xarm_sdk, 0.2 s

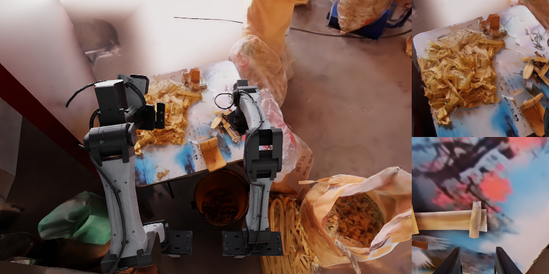R 423 -127 69, 1 0 -100, -79 -62 -1, 26. L 307 178 399, 77 -7 -63, -10 -100 -1, 98. Camera -101 0 974, 48 1 -88, 1 -100 0
right.set_servo_cartesian([422.5, -127.5, 68.9, -179.6, -0.1, -52.0])
right.set_gripper_position(228)
left.set_servo_cartesian([306.9, 177.9, 398.8, -179.4, -50.8, -6.1])
left.set_gripper_position(850)

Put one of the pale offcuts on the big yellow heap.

right.set_servo_cartesian([424.4, -132.8, 70.9, -180.4, 0.6, -56.9])
right.set_gripper_position(222)
left.set_servo_cartesian([306.9, 177.9, 398.9, -179.4, -50.8, -6.1])
